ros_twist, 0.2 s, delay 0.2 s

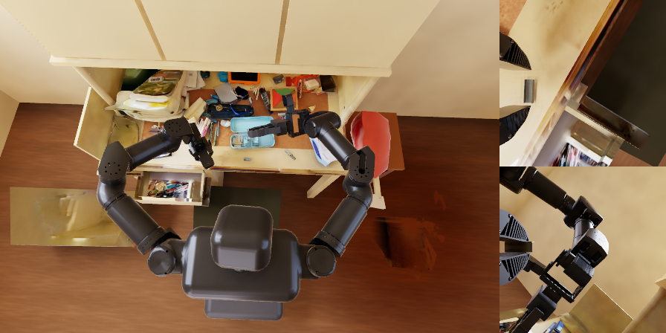R 472 -13 278, -31 95 8, 59 26 -76, 11. L 452 210 45, -1 -2 -100, -49 87 -1, 41. Camera 27 -21 1231, 30 1 -95, 3 -100 0

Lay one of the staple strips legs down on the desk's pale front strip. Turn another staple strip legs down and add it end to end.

right_twist: {linear: {x: 0.000, y: 0.000, z: 0.000}, angular: {x: 0.00, y: 0.00, z: 0.00}}
right_gripper: {position: 0.001}
left_twist: {linear: {x: 0.001, y: -0.001, z: 0.003}, angular: {x: -0.01, y: 0.00, z: 0.00}}
left_gripper: {position: 0.042}
